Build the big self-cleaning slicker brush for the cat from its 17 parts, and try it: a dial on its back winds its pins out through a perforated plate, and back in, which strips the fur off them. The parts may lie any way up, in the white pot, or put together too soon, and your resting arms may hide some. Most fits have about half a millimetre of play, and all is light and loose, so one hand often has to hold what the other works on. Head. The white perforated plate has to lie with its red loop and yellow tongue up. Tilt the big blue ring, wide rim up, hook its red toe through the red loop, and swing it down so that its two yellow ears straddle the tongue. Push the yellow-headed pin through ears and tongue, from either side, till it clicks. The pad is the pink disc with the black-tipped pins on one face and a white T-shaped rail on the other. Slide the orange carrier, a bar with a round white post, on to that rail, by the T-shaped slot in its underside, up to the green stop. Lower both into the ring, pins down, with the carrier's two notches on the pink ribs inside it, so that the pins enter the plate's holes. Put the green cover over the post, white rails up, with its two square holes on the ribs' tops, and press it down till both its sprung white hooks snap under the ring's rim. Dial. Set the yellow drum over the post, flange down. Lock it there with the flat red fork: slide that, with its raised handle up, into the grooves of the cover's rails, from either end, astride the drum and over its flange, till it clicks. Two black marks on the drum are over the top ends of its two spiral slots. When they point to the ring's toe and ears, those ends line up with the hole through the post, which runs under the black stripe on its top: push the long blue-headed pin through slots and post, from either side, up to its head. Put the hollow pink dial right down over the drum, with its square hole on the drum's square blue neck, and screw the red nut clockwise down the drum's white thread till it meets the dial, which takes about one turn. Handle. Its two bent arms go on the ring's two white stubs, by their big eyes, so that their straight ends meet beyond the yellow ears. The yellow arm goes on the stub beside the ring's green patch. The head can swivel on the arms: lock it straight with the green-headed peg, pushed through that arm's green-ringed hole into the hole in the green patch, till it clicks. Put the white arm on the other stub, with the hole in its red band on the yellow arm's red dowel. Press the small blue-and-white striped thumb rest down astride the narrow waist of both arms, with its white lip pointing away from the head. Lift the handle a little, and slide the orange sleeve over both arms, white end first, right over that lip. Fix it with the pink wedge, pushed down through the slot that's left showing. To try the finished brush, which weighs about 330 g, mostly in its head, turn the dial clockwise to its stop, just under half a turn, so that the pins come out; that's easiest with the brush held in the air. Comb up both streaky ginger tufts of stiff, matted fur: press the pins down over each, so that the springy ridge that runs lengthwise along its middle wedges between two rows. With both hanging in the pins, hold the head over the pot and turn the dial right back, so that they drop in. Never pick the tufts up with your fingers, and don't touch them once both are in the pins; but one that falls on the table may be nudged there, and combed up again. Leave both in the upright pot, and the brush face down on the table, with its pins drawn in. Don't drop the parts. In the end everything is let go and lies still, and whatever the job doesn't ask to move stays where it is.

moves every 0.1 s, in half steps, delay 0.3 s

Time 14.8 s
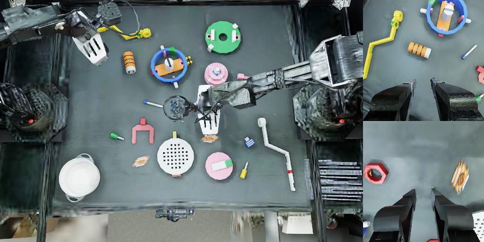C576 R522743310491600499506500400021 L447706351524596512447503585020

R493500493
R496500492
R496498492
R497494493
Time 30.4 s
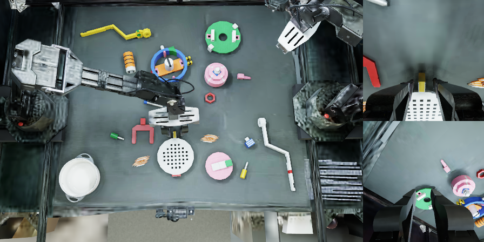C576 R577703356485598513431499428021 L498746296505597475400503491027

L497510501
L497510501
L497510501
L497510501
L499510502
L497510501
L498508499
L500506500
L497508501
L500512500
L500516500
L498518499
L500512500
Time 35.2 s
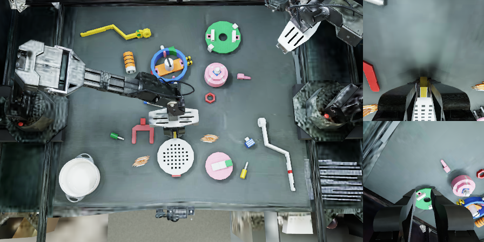C576 R577703356485598513431499428021 L498749296504597475400503493010

L519438496498536472491
L520442499498536472491
L514448497497536473491
L513448499498538472491
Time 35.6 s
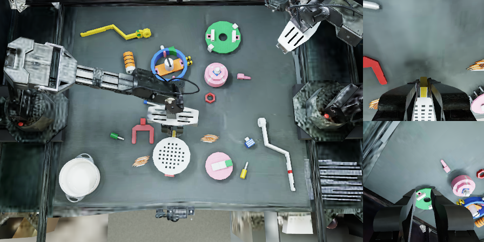C576 R577703356485598513431499428021 L498740295509596473402513513010

L513446502499536470491
L514446505499536470491
L515446506500534471491
L512448504502534470491
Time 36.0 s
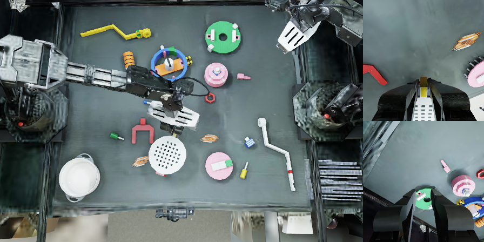C576 R577703356485598513431499428021 L499733294516594470411527537010

L514448505502534470491
L512446504504534469491
L513446506504534469491
L513446506504534469491
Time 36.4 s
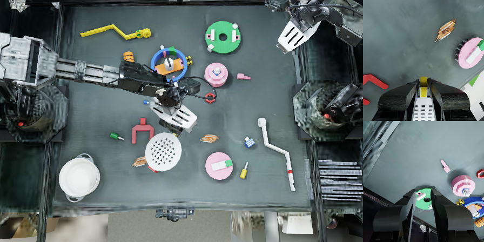C576 R577703356485598513431499428021 L501727294523591466427539557010

L511446505504534469491
L511446505507532468491
L511446505508532467491
L511446505508532467491
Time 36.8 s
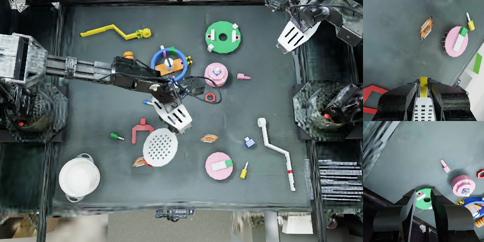C576 R577703356485598513431499428021 L501721294530588464450547573010

L512448508510532468491
L510446510510530468491
L510446510511530466491
L507444507511530466491
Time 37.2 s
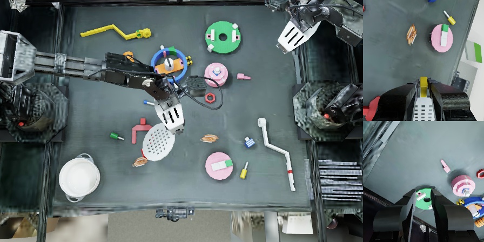C576 R577703356485598513431499428021 L502714294537585462475548584010

L509444508511530466491
L507446507513530467491
L507460507509518477491
L505474506504506488491
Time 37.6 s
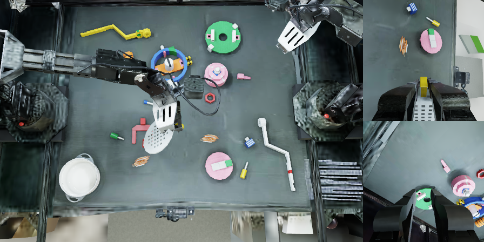C576 R577703356485598513431499428021 L503707294543581461502543590010

L505482506499500494491
L505484506
L505484506
L507484507499498494491
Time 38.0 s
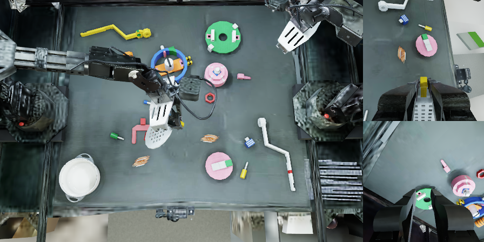C576 R577703356485598513431499428021 L503704295546579460513539591010

L505484503
L505486506
L505488506
L505488503
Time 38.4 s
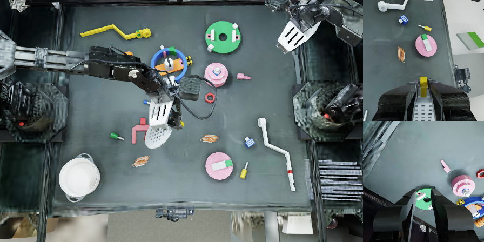C576 R577703356485598513431499428021 L503704295547579460513539591010

L504490505
L505488503
L505490503
L504490505
L505490503
L505490503
L505490503
L505492503
L504490505
L505490503
L504490505
L505490503
L504492505
L505490503
L504490505
L504476505506510487491
L504464505513522475491
L504452508517526468491
L504452508517526468491
L504452508517526468491
